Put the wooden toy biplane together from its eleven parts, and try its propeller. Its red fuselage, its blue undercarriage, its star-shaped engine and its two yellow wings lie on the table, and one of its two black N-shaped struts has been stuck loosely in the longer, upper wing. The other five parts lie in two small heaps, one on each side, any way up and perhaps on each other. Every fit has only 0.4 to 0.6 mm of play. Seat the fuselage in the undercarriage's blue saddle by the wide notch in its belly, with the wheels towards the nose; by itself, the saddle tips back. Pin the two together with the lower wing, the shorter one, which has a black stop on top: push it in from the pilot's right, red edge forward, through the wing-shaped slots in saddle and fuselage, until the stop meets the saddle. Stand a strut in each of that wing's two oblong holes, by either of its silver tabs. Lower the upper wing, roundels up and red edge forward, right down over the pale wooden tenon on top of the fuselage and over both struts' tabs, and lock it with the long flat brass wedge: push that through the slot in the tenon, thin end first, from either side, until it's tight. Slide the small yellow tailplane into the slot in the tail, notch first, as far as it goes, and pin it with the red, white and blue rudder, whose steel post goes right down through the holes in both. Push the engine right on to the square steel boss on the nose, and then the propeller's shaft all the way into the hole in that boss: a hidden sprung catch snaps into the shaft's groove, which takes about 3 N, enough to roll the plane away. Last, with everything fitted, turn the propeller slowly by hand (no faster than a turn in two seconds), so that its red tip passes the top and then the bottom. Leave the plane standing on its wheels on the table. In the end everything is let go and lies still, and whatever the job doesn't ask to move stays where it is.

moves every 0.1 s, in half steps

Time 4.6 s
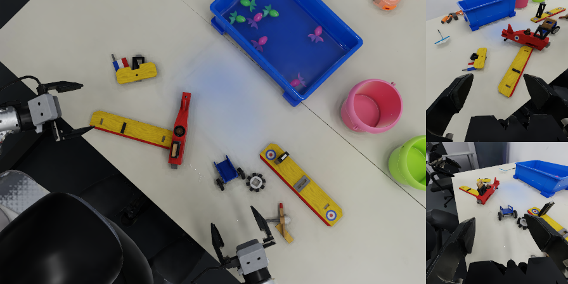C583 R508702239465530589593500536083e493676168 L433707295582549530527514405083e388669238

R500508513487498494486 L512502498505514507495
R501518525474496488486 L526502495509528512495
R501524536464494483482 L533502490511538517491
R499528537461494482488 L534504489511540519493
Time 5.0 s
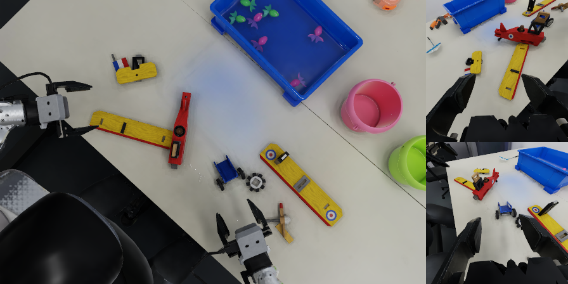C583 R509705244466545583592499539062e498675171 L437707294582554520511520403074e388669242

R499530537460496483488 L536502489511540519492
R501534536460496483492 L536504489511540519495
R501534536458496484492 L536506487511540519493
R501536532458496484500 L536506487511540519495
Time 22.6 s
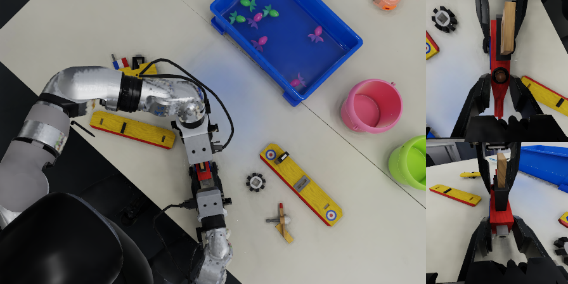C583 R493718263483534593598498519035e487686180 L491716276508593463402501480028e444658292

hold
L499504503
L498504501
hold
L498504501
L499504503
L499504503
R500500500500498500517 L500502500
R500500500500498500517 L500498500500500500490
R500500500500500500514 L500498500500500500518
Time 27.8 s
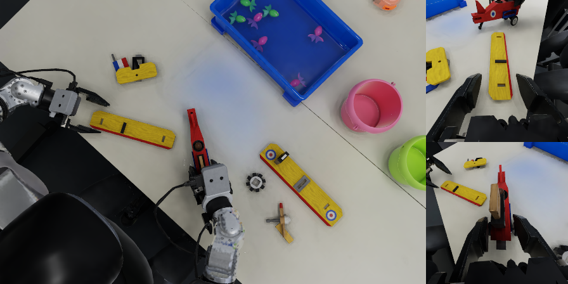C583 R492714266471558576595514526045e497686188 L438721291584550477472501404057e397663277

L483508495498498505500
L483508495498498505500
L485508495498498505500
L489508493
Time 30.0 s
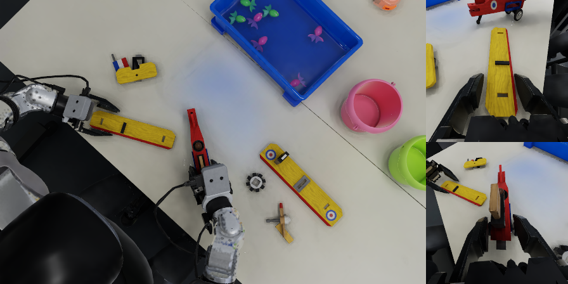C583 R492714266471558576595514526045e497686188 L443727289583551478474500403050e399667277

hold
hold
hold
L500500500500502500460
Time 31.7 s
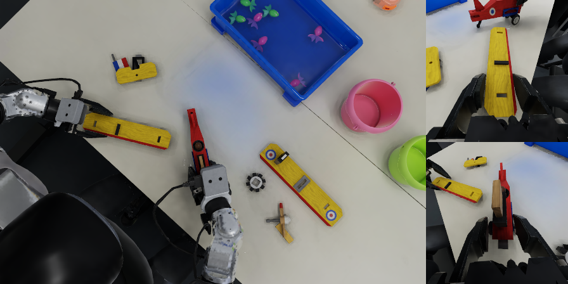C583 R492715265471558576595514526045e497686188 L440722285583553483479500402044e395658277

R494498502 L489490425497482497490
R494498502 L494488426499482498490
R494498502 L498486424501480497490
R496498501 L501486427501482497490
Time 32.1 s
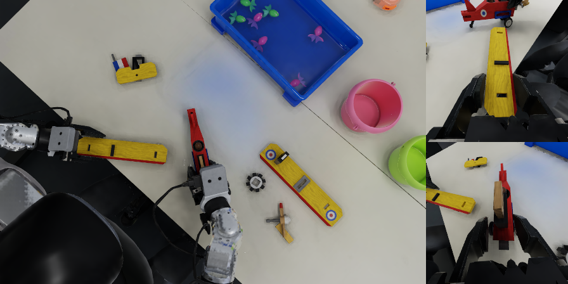C583 R491714265470558576595514526045e497687188 L438720272585552494493500400044e390654274

L511486426501480497490
L519484429501476497490
L522486432499478498490
L533486450499478498490
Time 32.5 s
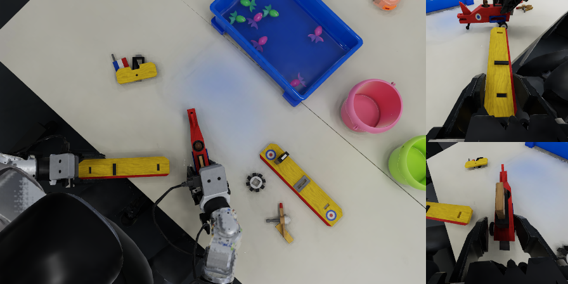C583 R491714265470557576595514527045e497687188 L440719262585552507507502400044e387653270

L537488467500478500490
L535488474498480501490
L524492478497486499490e492510477
L520494484497492499490e493510481
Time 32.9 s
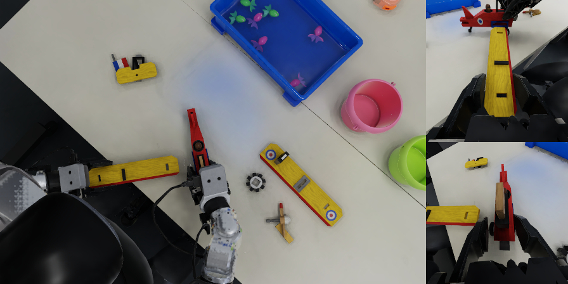C583 R491714265470557576595514527045e497687188 L445718259584552517518503402044e386656267

L520496490497494499490
L523496492
L520498490496496500490
L520500490496496500490
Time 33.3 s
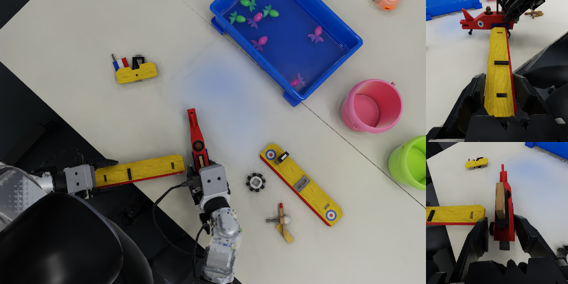C583 R491714265470557576595514527045e497687188 L449718259584552519520504402044e386657266

L520500490496496500490
L516498492496496500490
L509496490
L505496490
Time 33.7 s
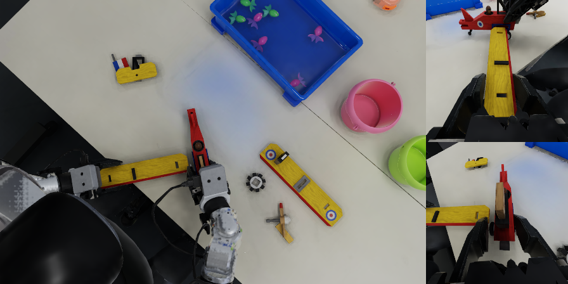C583 R491714265470557576595514527045e497687188 L451718259583552520521504402044e387659265

L503494490
L503494490
L503494490
L501498491
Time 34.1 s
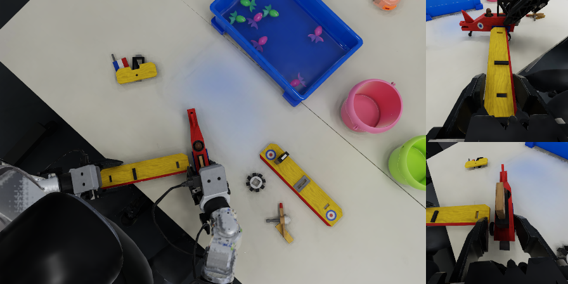C583 R491714265470557576595514527045e497687188 L451717259583551520522503402044e387659265

L500500494
L500500496
hold
hold
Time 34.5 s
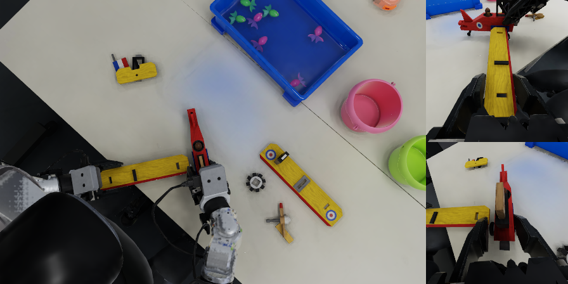C583 R491714265470557576595514527045e497687188 L451717258583552520522502402044e387659265

hold
hold
L503500497
L507500495497500499490
L512504498
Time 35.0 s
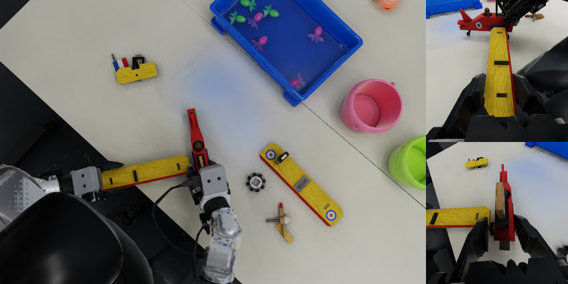C583 R491714265470557576595514527045e497687188 L452718258583552520522501403044e387659265

L513506501
L513508501
L505506502
L501504502
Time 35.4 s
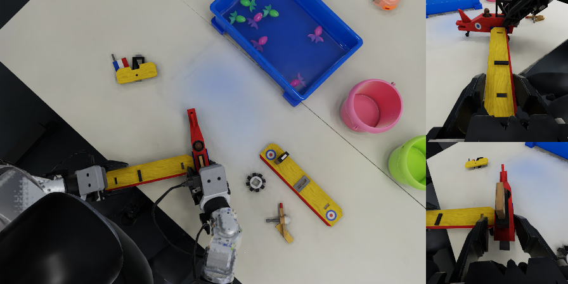C583 R491714265470557576595514527045e497687188 L454718258584551520523500403044e387661264

L498504501
hold
hold
hold
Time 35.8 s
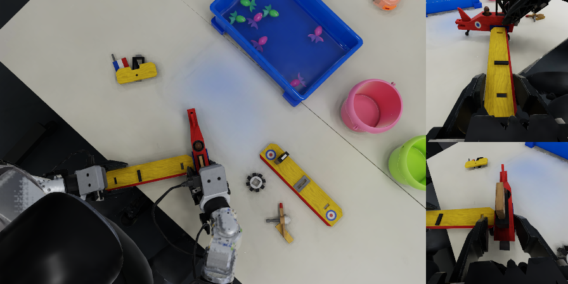C583 R491714265470557576595514527045e497687188 L454719258583552519522501403044e387661265

hold
L500500500
L502498499
L504498500
L505498502
L507498502
L506498500
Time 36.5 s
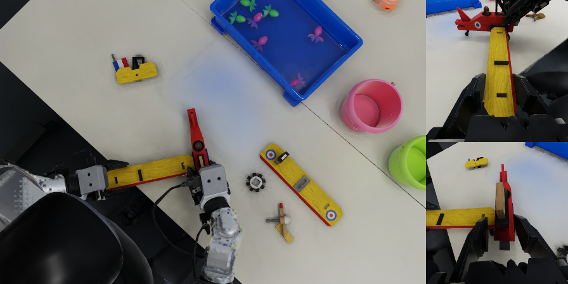C583 R491714265470557576595514527045e497687188 L454719258583552519522501402044e387661265

L508498499
L508498499
L511498500
L513498501
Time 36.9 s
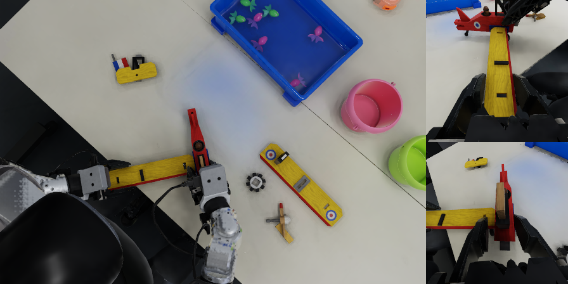C583 R491714265471558576595514526045e497687188 L455719258583552519522501402044e388662265

L511498500
L506498500
L503496501
L503496501
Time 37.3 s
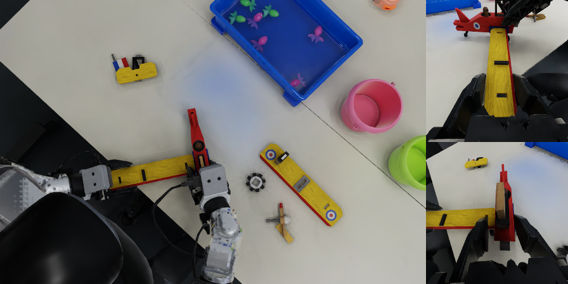C583 R491714265470558576595514526045e497687188 L456719258583552519522501402044e388662265

L503496501
hold
hold
L514498503
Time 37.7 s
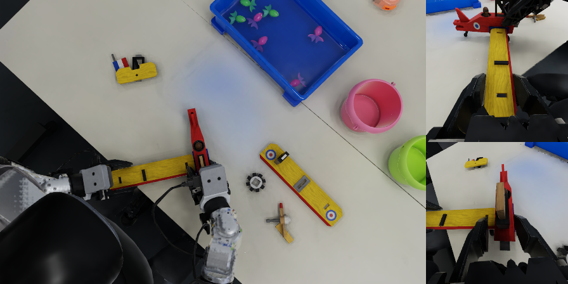C583 R491714265470558576595514526045e497687188 L456719258583552519522500402044e388663265

L528496507
L542498510
L550498509
L553500510
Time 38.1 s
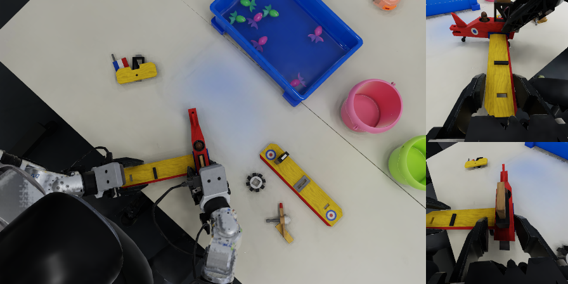C583 R491714265471558576595514526045e497687188 L463719260583552519522500402044e391666266

L553498510
L554498512
L555498511
L537498508
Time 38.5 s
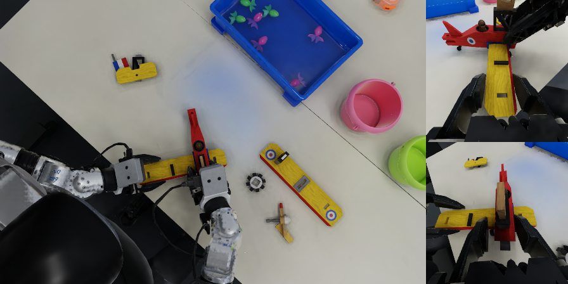C583 R491714265471558576595514526045e497687188 L473719261583553519522500402044e396672267

L533498507
L533498509
L536496510
L522498507
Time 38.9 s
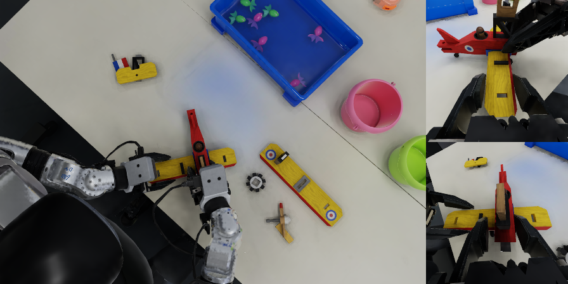C583 R491714265471558576595514526045e497687188 L478719262583553518522500402044e399675267

L520498508
L522496509
L522496509
L522496509
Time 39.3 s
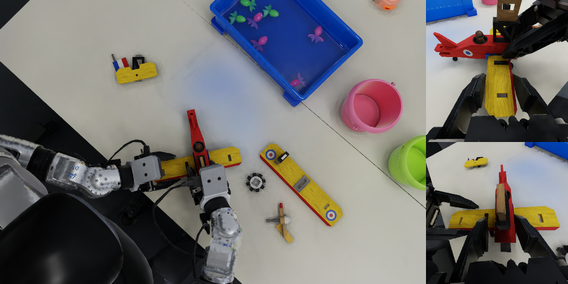C583 R491714265471558576596514526045e497687188 L480719263583553518522500402044e401677268

L522496509
L522496509
L516496509
L511496507
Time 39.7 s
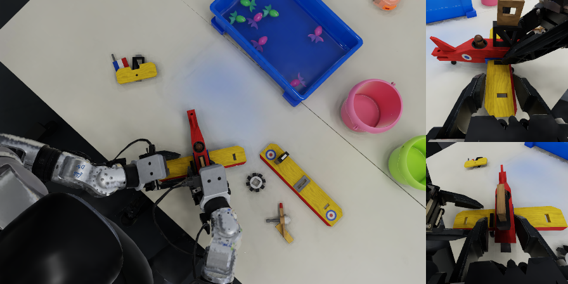C583 R491714265471558576596513526045e497687188 L483719263583553518522500402044e403678268

L508496505
L507496506
L507496506
L507496506
L507496506
L504496505
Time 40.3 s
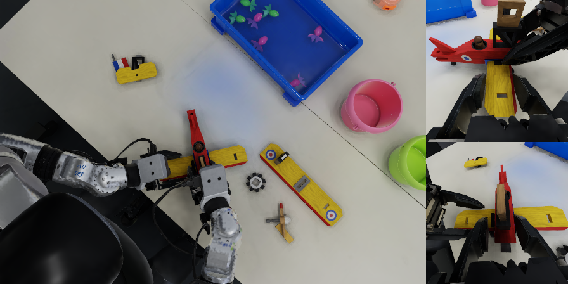C583 R491714265471558576596513526045e497687188 L483719263583553518522500402044e404679268

L503496503
L503498503
L503498503
hold
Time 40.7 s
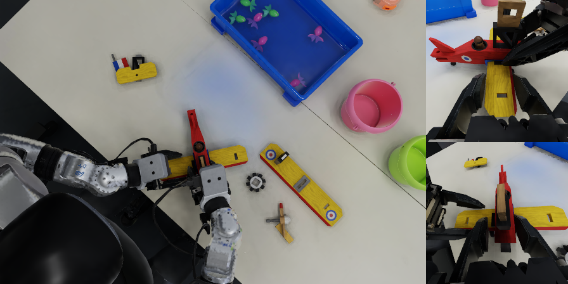C583 R491714265471558576596513526045e497687188 L484719263583553518522499402044e404679268

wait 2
L499500498
L497502497499500503490
L497502499499500503518
L497502499499500503518
L497502499501500502515
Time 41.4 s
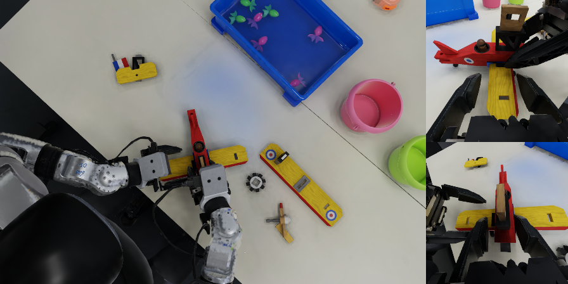C583 R491714265471558576596514526045e497687188 L484718264583552519523500403059e404679268

L495504491
L495504491
L495506491
L496506495
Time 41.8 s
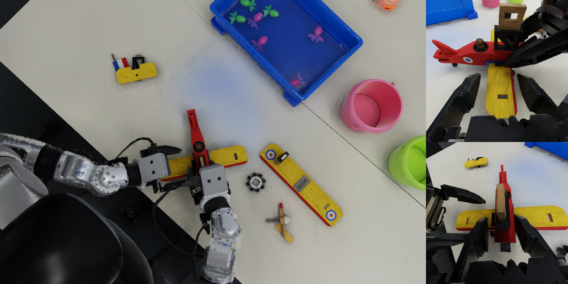C583 R491714265471558576596514526045e497687188 L484719264583553519522500403060e404679268

L497504497
L497502499
L499502498
hold
hold
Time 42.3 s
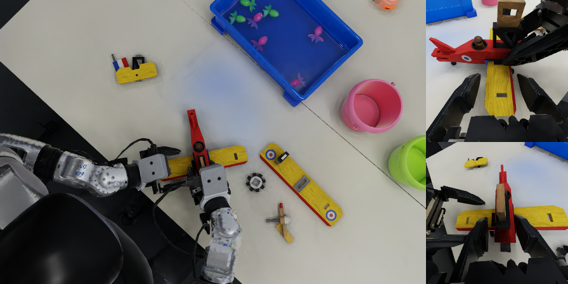C583 R491714265471558576596514526045e497686188 L483719263582554519522500402060e404678268

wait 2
R510488488 L491476503499500503500
R523478475 L481452505498500505500
R529466462501500497488 L471456526494500517500
R529460457502502495488 L467476544491500529500
